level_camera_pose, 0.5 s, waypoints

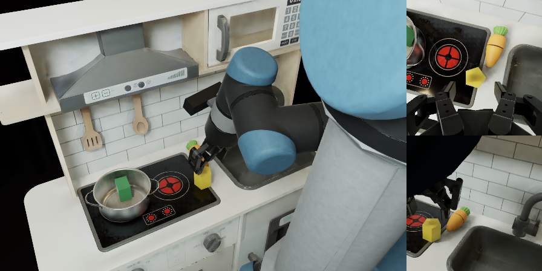R 13 552 597, -23 94 26, 74 0 68, 58. Camera 641, 0 63 78, 100 0 0
R503638399477594526574500568058

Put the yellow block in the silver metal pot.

R501646402476594525572500569058
